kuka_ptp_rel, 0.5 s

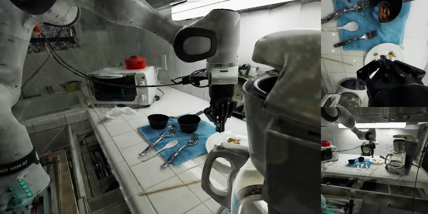R joints -12 29 -20 -95 12 123 54, 596 -325 75, 2 1 -100, 100 2 2, 7. Camera 162 -696 374, 47 81 -36, 85 -52 -7

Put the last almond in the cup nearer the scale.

PTP_REL {A1 5.14, A2 -4.05, A3 0.19, A4 -6.08, A5 -1.81, A6 2.18, A7 5.70}
GRIP(0.0)
